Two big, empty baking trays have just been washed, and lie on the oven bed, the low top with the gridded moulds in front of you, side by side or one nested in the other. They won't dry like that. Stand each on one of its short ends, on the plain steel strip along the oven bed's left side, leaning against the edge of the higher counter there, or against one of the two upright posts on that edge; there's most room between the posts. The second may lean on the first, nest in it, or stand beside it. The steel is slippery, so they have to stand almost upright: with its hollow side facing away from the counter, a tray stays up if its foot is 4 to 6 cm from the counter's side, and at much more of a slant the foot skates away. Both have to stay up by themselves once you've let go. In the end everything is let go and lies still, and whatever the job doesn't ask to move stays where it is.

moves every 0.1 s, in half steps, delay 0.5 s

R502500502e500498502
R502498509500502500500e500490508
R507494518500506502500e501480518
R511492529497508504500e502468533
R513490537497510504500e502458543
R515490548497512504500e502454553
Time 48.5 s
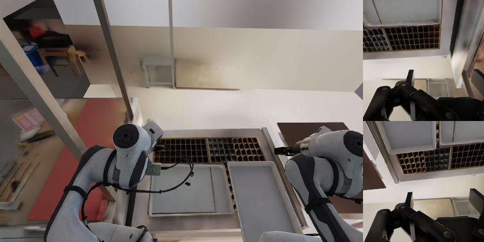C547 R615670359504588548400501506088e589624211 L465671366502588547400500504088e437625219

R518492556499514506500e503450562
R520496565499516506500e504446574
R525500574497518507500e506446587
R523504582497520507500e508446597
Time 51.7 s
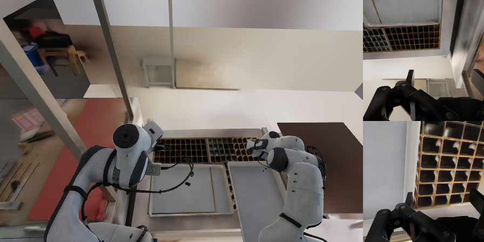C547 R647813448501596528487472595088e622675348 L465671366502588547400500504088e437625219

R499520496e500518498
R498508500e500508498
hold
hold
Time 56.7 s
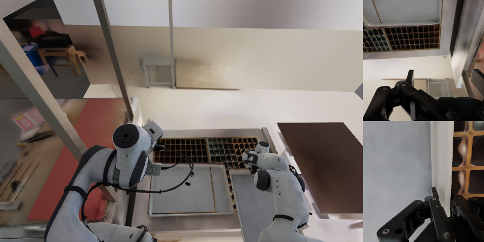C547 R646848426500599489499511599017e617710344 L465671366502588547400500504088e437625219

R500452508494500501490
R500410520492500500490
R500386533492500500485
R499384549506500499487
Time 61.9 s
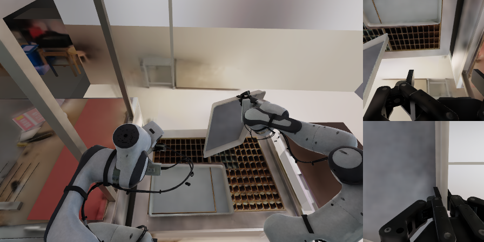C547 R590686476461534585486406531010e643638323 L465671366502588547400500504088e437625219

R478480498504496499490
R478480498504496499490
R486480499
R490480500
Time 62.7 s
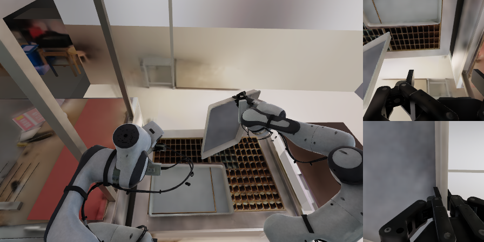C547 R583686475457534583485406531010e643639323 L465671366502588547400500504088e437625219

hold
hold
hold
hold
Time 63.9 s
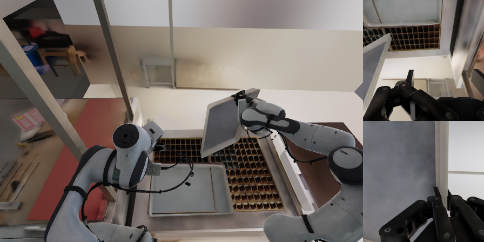C547 R580684474454533583484406529010e643638323 L465671366502588547400500504088e437625219

R430502472500484500490
R451500480500490502490
R454500483500492502490
R449498478502490500490
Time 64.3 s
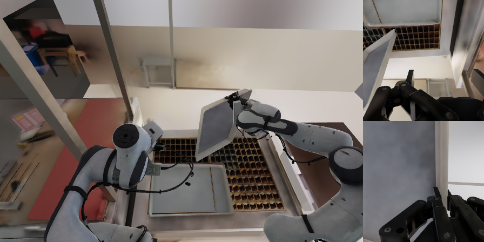C547 R569684470448532579483405527010e642639324 L465671366502588547400500504088e437625219

R428502470500486502490
R449500480500490502490
R454500483500490502490
R451500479502488500490
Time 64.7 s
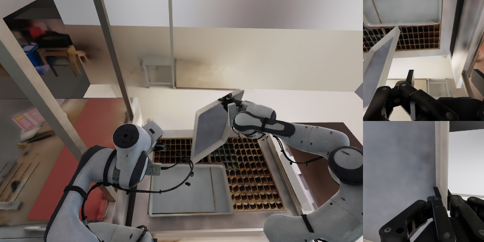C547 R558684465442532575481405526011e642640325 L465671366502588547400500504088e437625219

R431500469502486502490
R447500478500492502490
R453498481500492502490
R451498480502488500490
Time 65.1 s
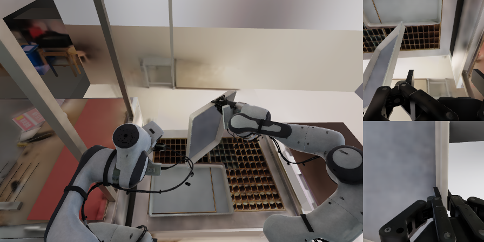C547 R547684460436532570479405524010e641640326 L465671366502588547400500504088e437625219

R432502471500484500490
R447502478500490502490
R451500480500492502490
R449498478502490502490
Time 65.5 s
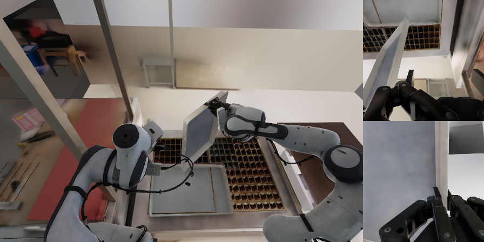C547 R536683455430532564478405522011e640642328 L465671367502588547400500504088e437625219

R431500469500486502490
R447500478500490502490
R453500481500490502490
R451500480502488500490
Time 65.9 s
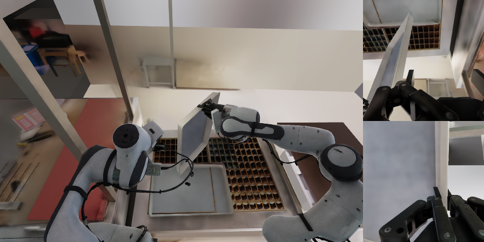C547 R525684450425532558476405520011e638643330 L465671367502588547400500504088e437625219

R431502469500484502490
R445500479499490504490
R449498480500492502490
R449498480500490500490
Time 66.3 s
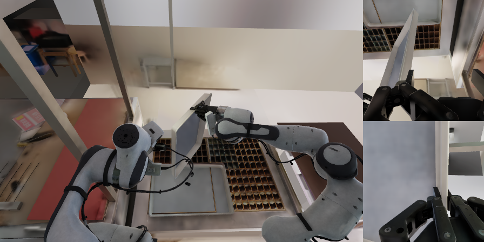C547 R514683445421531552474405518011e635644333 L465671367502588547400500504088e437625219

R431500469500484500490
R445500479500490502490
R450500482499490504490
R447502480502488502490
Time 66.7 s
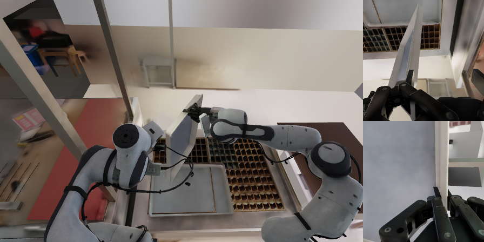C547 R503684440416530545474405515011e632646336 L465671367502588547400500504088e437625219

R428502470500484502490
R445498481500492502490
R448498482500492502490
R447502480500488500490
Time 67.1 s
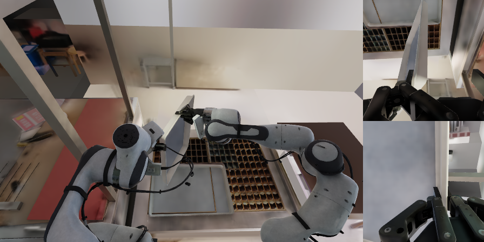C547 R492684435413530539473405513011e627648339 L465671367502588547400500504088e437625219

R428504470500484500490
R443500481498490502490
R448498484500492502490
R446502482500488500490
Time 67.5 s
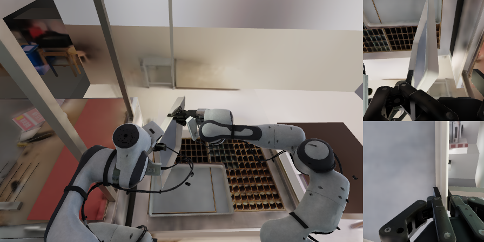C547 R481683430410529532472404510011e622651342 L465671367502588547400500504088e437625219

R428504472500484502490
R440500483497490504490
R444498485500490502490
R444500483502488500490
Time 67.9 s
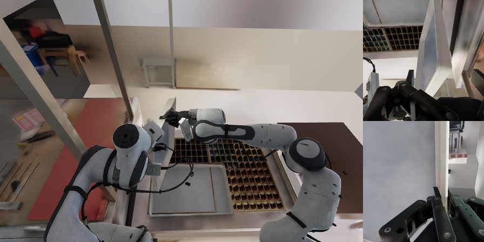C547 R469683426408530524471405508011e616653345 L465671367502588547400500504088e437625219

R427502476500484500490
R442502483497490504490
R444502485500490502490
R444500485500488500490
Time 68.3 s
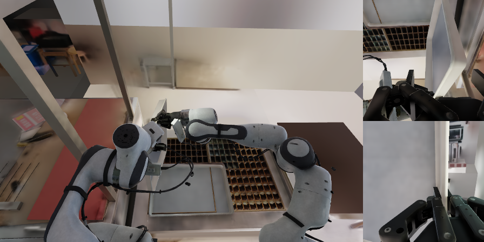C547 R458684422406529516471404506010e609656348 L465671367502588547400500504088e437625219

R423500479500484500490
R438498484498488502490
R441502491499492504490
R442502493
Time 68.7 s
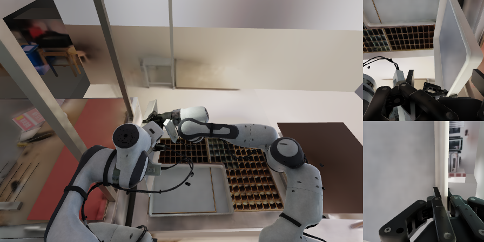C547 R447684419405529509471404503011e600659349 L465671367502588547400500504088e437625219

R423500487500494500490
R433498487
R438500492
R443506499
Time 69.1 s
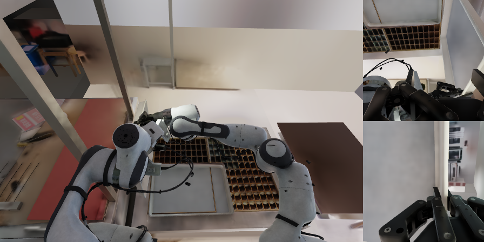C547 R435684416404529501471404501011e589662350 L465671367502588547400500504088e437625219

R434508496
R428522492
R438540494
R468538498
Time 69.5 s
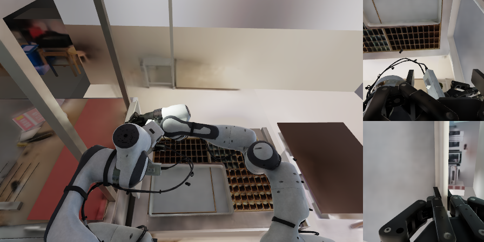C547 R423683415404529500471404500011e577665348 L465671367502588547400500504088e437625219

R482536497
R491530492
R491528492
R488532490
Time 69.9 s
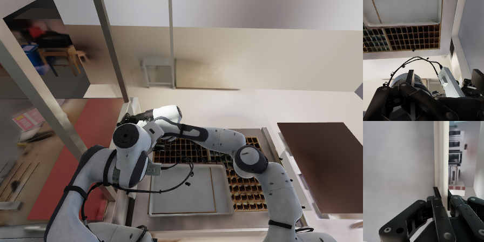C547 R411688415404529499471404500011e567669346 L465671367502588547400500504088e437625219

R488520490
R488516490
R489518492
R489514492
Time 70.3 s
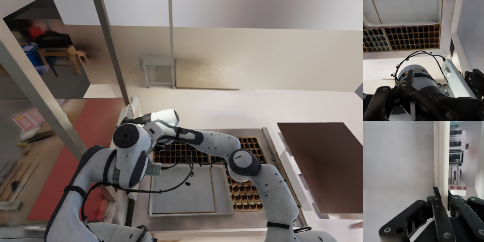C547 R410696415405530500470405500011e563673345 L465671367502588547400500504088e437625219

R490506490
R490506490
R490510490
R492514490e491496496
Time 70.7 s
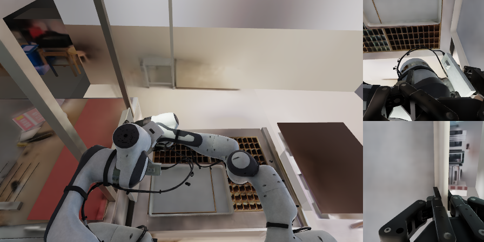C547 R409701415404530500470404500011e562676345 L465671367502588547400500504088e437625219

R492514488e493494497
R492514488
R492514488
R492514488
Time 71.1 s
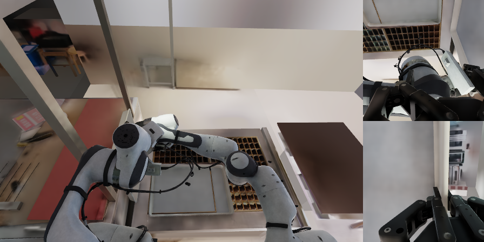C547 R409703416404530500470404500011e561677344 L465671367502588547400500504088e437625219

R492514488
R492514488
R492514488
R492514488
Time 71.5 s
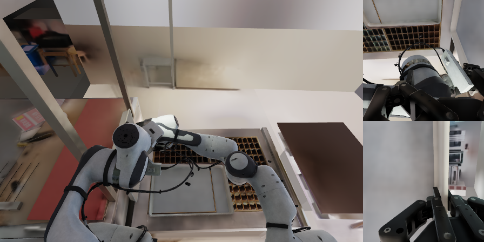C547 R409703416404529500471404500011e561677344 L465671367502588547400500504088e437625219

R496514491
R498514491
R498514491
R498514491498498500531
R498514491498498500531
R500512492500498500530
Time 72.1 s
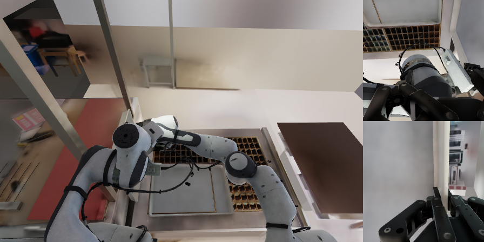C547 R408703415404528500472404500011e560677344 L465671367502588547400500504088e437625219

R505508497500498498523
R523498498500498498514
R537494497500498498506
R560488497
R562488495
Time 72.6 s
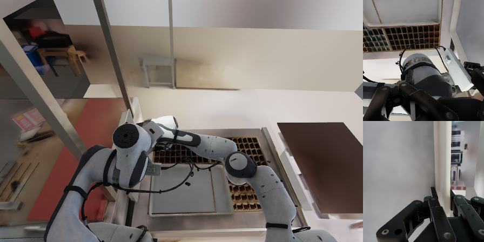C547 R408704414404528499472404500027e561677344 L465671367502588547400500504088e437625219

R554488494
R528494493
R522498494
R521498496
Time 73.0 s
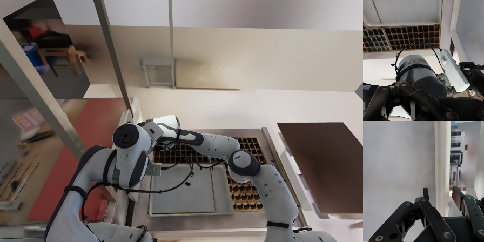C547 R414702415404528499472404500042e567675346 L465671367502588547400500504088e437625219

R529496497e530480504
R527496497e526480503
R517498495
R513502496
